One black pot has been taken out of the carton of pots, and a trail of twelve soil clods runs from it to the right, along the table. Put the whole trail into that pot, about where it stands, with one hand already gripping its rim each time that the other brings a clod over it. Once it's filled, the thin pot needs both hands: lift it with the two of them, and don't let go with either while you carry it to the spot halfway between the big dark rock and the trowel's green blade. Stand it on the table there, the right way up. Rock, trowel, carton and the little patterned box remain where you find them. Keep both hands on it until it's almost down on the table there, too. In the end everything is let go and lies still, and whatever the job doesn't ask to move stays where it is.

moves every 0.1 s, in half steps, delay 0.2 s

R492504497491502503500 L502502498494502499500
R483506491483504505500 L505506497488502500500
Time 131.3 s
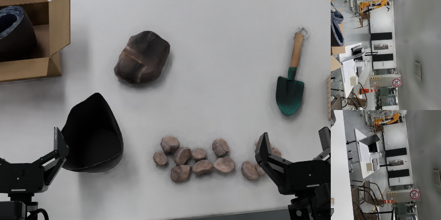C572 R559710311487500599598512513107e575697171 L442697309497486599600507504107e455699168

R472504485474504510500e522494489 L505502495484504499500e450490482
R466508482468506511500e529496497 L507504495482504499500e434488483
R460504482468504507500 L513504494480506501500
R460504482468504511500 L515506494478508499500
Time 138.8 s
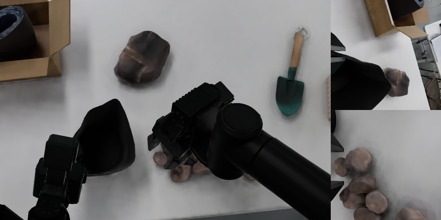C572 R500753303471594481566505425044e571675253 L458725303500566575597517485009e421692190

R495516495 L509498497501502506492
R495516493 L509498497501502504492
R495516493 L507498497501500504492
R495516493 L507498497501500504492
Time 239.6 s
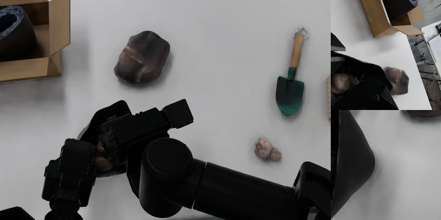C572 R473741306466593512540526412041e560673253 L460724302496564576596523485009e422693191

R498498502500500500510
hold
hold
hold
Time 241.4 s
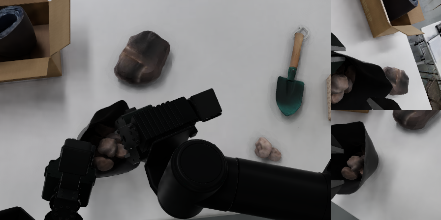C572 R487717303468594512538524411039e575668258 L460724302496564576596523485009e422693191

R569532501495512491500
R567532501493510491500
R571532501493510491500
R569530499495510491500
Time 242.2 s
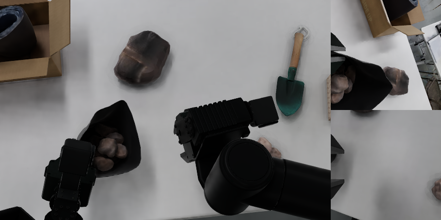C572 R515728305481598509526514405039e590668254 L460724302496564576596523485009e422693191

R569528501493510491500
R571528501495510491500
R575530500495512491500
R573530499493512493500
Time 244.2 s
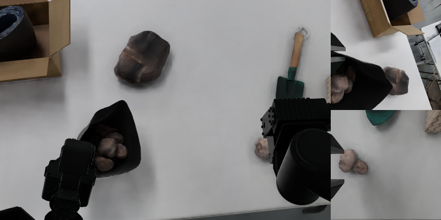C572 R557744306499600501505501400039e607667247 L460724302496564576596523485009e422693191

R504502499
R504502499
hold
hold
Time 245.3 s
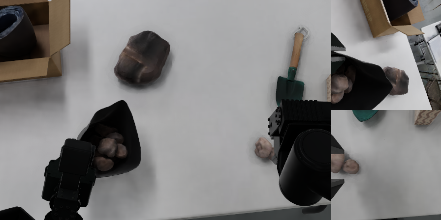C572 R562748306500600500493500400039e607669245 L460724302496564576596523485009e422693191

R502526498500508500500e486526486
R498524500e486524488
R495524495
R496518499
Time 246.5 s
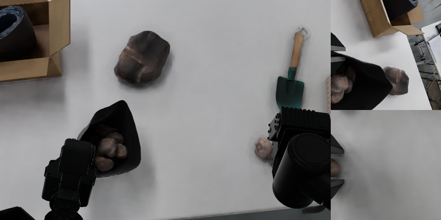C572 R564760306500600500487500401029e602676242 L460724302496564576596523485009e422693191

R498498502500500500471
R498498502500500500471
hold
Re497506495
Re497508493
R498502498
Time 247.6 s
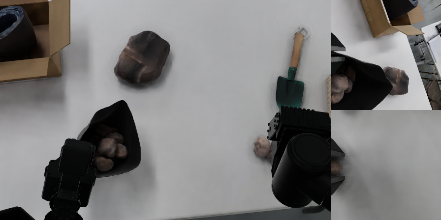C572 R563760306500600500487500401029e602676242 L460724302496564576596523485009e422693191

R489418504505490505490
R481396505510480512490
R463420504510480512490
R445450501509484509490
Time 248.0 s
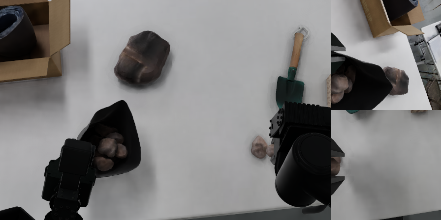C572 R561748305497600501491500400029e605674242 L460724302496564576596523485009e422693191

R432464497507484507490
R456476499503490505490
R454482499503490505490
R439480498505488507490e485492520
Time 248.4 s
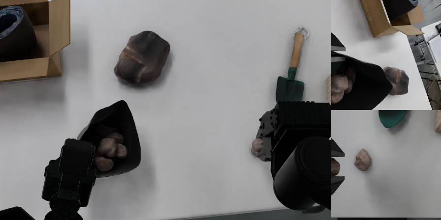C572 R550738306490599505503506400029e607671244 L460724302496564576596523485009e422693191

R426476496505484509490e478492523
R453480503505490505490
R451484500505490505490
R438482498505488505490
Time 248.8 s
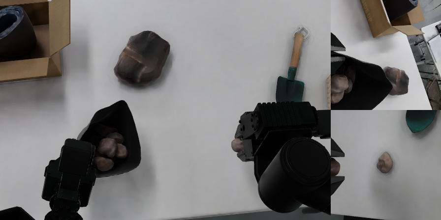C572 R539734305485599507511508401029e603670247 L460724302496564576596523485009e422693191

R426476496505486507490
R450482498505490507490
R452482498505490507490
R439480498505488507490
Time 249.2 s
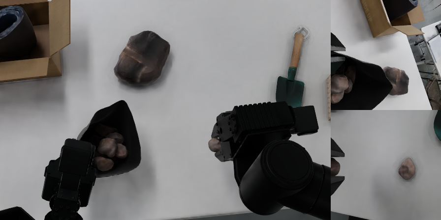C572 R528731304481598508518511402029e599671249 L460724302496564576596523485009e422693191

R425476498505486507490
R453484501505490505490
R453484501505490505490
R441480499505488505490
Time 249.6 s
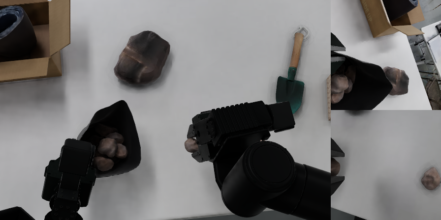C572 R515727304475596509526516405029e593671251 L460724302496564576596523485009e422693191

R427476499505486507490
R453484501505492505490
R454482499505492505490
R441476499505488507490
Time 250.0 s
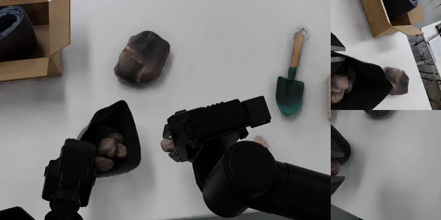C572 R505724303471595510532519407029e588671253 L460724302496564576596523485009e422693191

R429470499505486509490
R455480501503492505490
R453486501505492505490
R439488502505488507490
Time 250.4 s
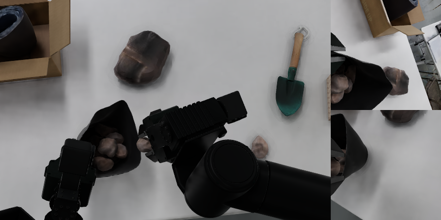C572 R492720302466593510538523411029e581671255 L460724302496564576596523485009e422693191

R431488499505486507490
R451518504503494505490
R465552507
R473566504
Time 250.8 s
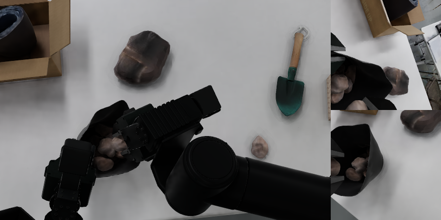C572 R482719303461592510543528414029e575671256 L460724302496564576596523485009e422693191

R480546499
R484536501
R485536504
R488536500
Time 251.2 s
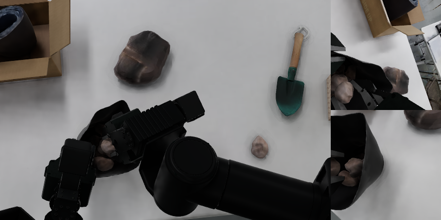C572 R476729304461591510543528414029e568673254 L460724302496564576596523485009e422693191

R490528500
R490522500
R492518501
R494516499
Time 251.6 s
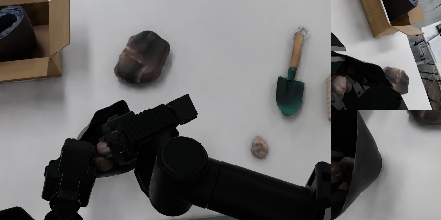C572 R474735305461591510543528414029e565674253 L460724302496564576596523485009e422693191

R494514499
R494516499
R494516499
R496512497
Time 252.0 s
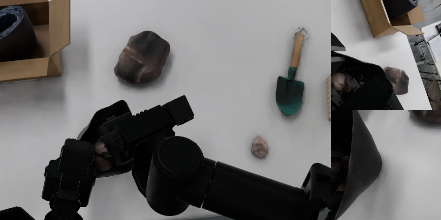C572 R472738305461591510543528414029e563674253 L460724302496564576596523485009e422693191

R501510496500498498514
R503508496500498498513
R503508496498500498510
hold
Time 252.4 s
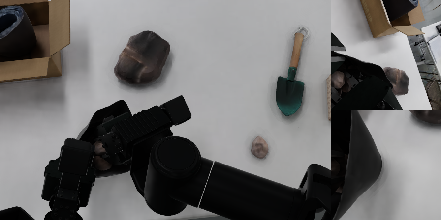C572 R472739305461592510544528415039e562674253 L460724302496564576596523485009e422693191

hold
hold
hold
hold
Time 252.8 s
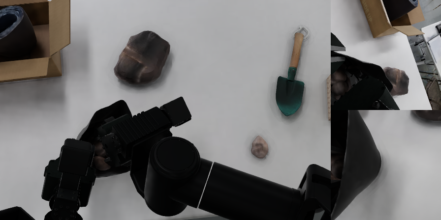C572 R472739305461592510544528415041e562674252 L460724302496564576596523485009e422693191

hold
hold
hold
hold
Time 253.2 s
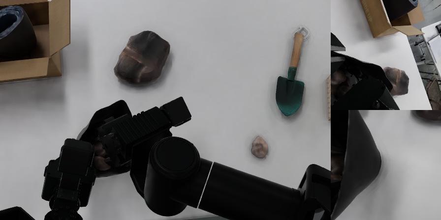C572 R472739305462592510544528415041e562674253 L460724302496564576596523485009e422693191

R511474498
R521448493
R533418495
R541402494
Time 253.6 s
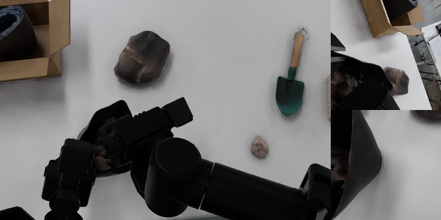C572 R473736304462592509544527414041e564674253 L460724302496564576596523485009e422693191

R559414497504494499507
R575436498503490494507
R579482502502488490500
R568514505504486490500
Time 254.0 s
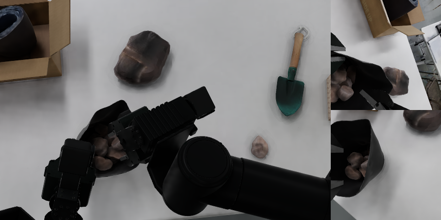C572 R486719302464593508548526416046e577670256 L460724302496564576596523485009e422693191

R569534501502484488500
R545524499499490492500
R544520501499492492500
R557524501500486490500
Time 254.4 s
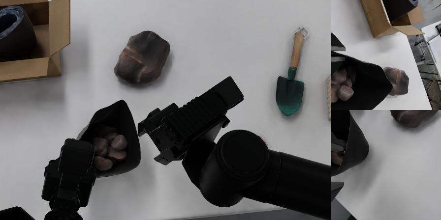C572 R497722302469595506556524421047e587668256 L460724302496564576596523485009e422693191

R574530504500486488500
R548520504501492492500
R548520504501492492500
R559524501500486490500
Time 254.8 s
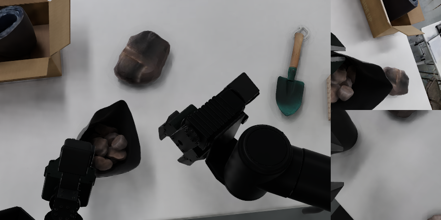C572 R509727303475597504564519426047e594666255 L460724302496564576596523485009e422693191

R574528506500486488500
R548518504501492492500
R548520504501492492500
R559524501500486490500
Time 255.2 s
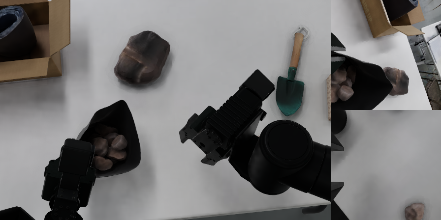C572 R519731303480598502572516432047e600664253 L460724302496564576596523485009e422693191

R574528506500486488500
R548518504501490492500
R548518504501492492500
R559524501501486492500
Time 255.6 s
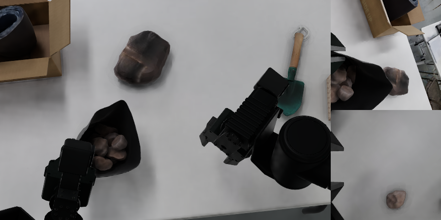C572 R530735303487599501578511439047e605662252 L460724302496564576596523485009e422693191

R570528505500488490500
R550518504499492492500
R538514504501492494500
R536514502501492494500
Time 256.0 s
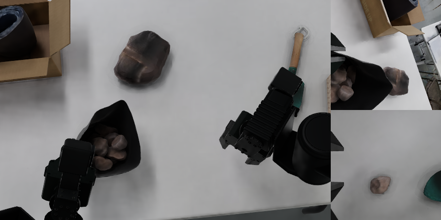C572 R541740304493600500584506446047e609660251 L460724302496564576596523485009e422693191

R538514502501494494500
R530512501501494496500
R524510502501496496500
R520506501
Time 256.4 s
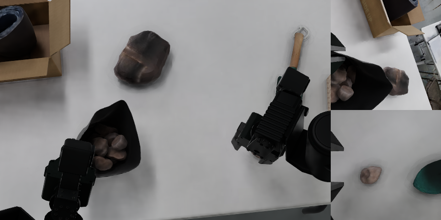C572 R547743304496600500587503450047e610659250 L460724302496564576596523485009e422693191

R518506501500498498500
R518506501501496496500e503488505
R516506501e503488505
R516504501500496498500
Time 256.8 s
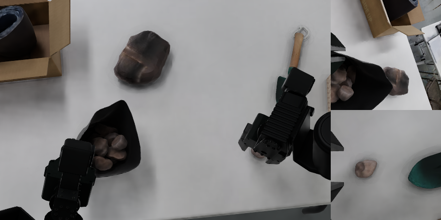C572 R551744304499600500588501452047e611658250 L460724302496564576596523485009e422693191

R512504500
R506502501
R504500501
hold
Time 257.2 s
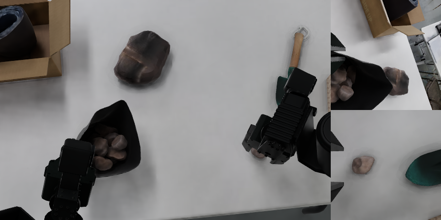C572 R552745304500600500589501454047e612657250 L460724302496564576596523485009e422693191

hold
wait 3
R504510511500490500500 L493504503499500496492
R509520522500482500500 L485508506496500489492
R509530530500480498500 L477510506494498487492
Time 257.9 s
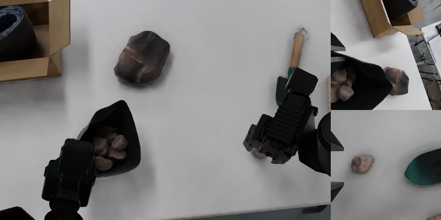C572 R553746305499600500590501457047e611657251 L460724302498565576596521485009e422693191

R506536527500482498500 L479510505496498489492
R505530519498486500500 L483508503497498493492
R503526509498494500500 L485508504497498495492
R499524504 L485506504497500495492
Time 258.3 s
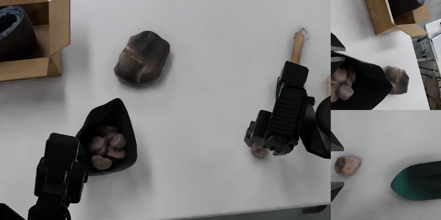C572 R555752309499600500595501469047e606658254 L458726303503567574598513484009e420692191

R496522499 L488506502
R499520496 L489506502498498498492
R498518498 L489506502
R496518497 L490506500
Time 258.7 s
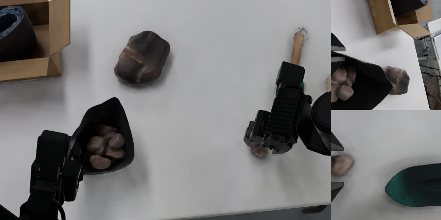C572 R555756311500600500595500469047e603659255 L457726304505568573598510484009e420692191

R496518497 L492506501498498498492
R499518496 L490506500
R499512496 L492504501
R497506495500500500460 L494504499
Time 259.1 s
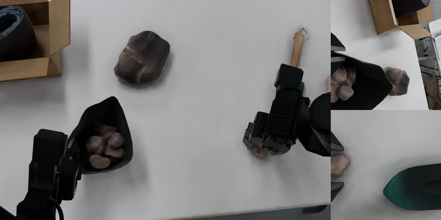C572 R555759311500600500595500469047e601660255 L456727304506568573598508484009e420692191

R496502497500500500460 L494504499
R496502497500500500463 L494504499
R496502497500500500463 L494504499
R498502498500500500463 L494504499
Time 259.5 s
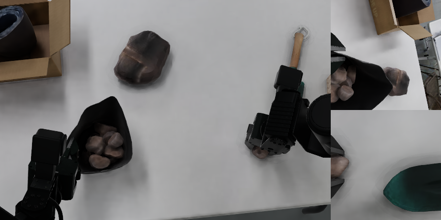C572 R555760311500600500595500469037e601660255 L456727304506568573598508484009e419692190

L496502499
hold
hold
hold
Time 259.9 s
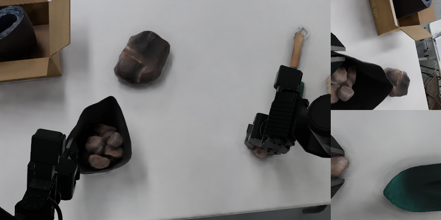C572 R555760311500600501595500469037e602660255 L455727304506568573598508485009e419692190

R500478498
R500454498
R491418505503512509490
R480394509504524515490
R461416506504522515490
R441446503506518515490
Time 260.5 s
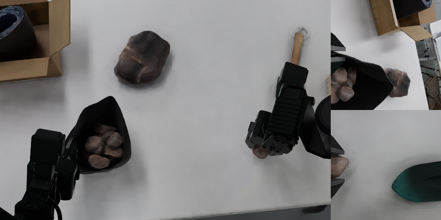C572 R553746309496600500592504461037e607658253 L455727304506568573598508485009e419692190

R434460496504518515490e500518490
R464476496501510506490e499516492
R458484497501508508490
R440480496502514511490
